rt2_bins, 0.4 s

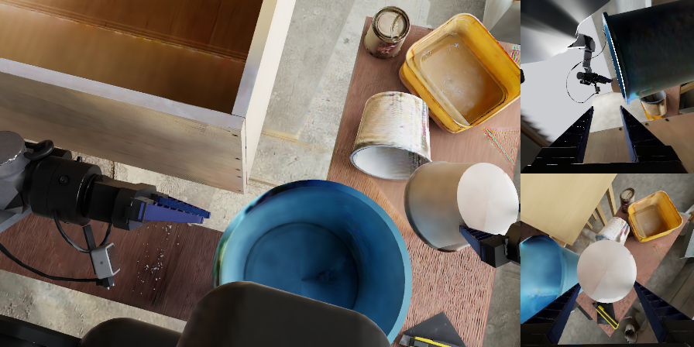R 338 -281 256, 31 50 -81, 57 -78 -26, 99. L 231 115 268, 0 -100 2, 29 -1 -96, 52. Camera 133 2 1083, 22 6 -97, 26 -97 0

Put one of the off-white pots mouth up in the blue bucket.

0 120 157 192 201 131 130 113 135 78 158 130 131 125 145
